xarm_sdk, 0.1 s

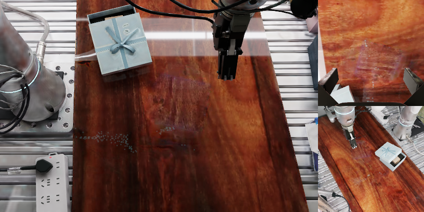R 495 17 191, 0 0 -100, 4 -100 0, 96. Camera 358 -353 828, -1 37 -93, 100 0 -1
arm.set_servo_cartesian([494.8, 17.0, 191.2, 179.8, -0.1, 2.3])
arm.set_gripper_position(850)

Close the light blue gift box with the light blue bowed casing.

arm.set_servo_cartesian([493.7, 17.4, 190.2, 179.8, -0.1, 2.8])
